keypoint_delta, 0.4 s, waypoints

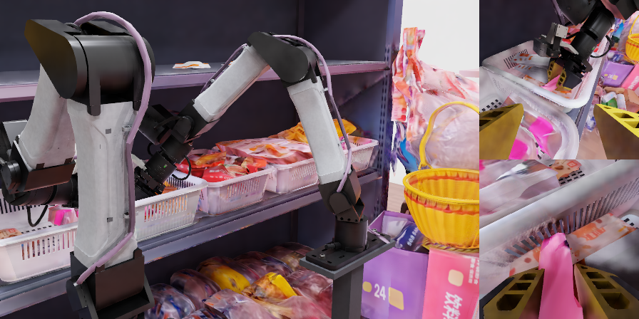R -246 345 965, -66 72 -19, -25 3 97, 29. L -277 268 846, 32 29 90, 94 -3 -33, 81. Camera 412, 0 25 97, 100 0 0

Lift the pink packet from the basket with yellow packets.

R501487501489491505492489496 L500500500496500502505500499
